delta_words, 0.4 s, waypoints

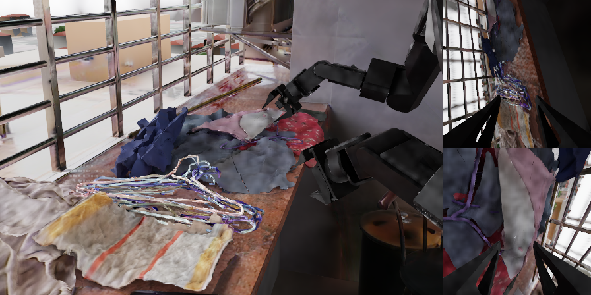R 165 399 1530, -65 70 30, -63 -72 29, 57. L 171 357 858, -43 53 73, 42 83 -36, 62. Camera 492, 0 32 95, 100 0 0

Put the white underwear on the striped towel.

R left 5 down 33 away 7 tipright 1 open 2 L right 0 tipaway 0 close 1
